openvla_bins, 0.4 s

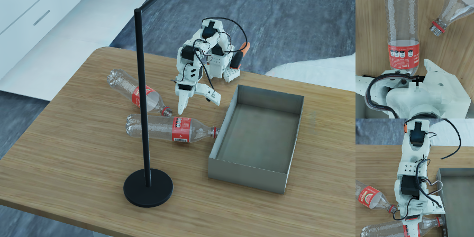R 15 -27 1383, -8 83 55, 15 -54 83, 101. Camera 946, -1 -77 -64

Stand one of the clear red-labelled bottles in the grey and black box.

127 156 144 138 129 123 171
